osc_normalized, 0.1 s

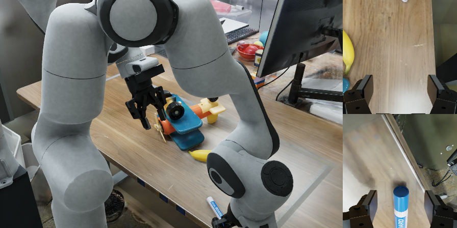R 314 -447 27, 21 40 -89, -90 44 -1, 50. L 378 -106 176, 0 -49 -87, -100 0 0, 58. Camera -277 -785 800, 62 57 -54, 68 -73 0

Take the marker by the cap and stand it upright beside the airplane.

[0.003, -0.004, 0.003, -0.005, 0.005, 0.004, -0.18, 0.000, 0.000, 0.000, 0.000, 0.000, 0.000, -0.36]
